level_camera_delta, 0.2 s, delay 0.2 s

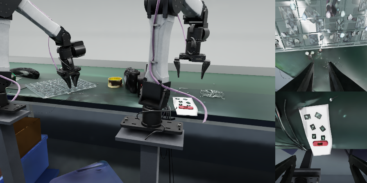R 222 201 816, -1 100 0, 97 1 -24, 89. L -334 294 975, 8 99 8, 72 -11 68, 24. Camera 337, 0 32 95, 100 0 0

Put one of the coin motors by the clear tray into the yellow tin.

R500500500500500500501 L493507492497500504499
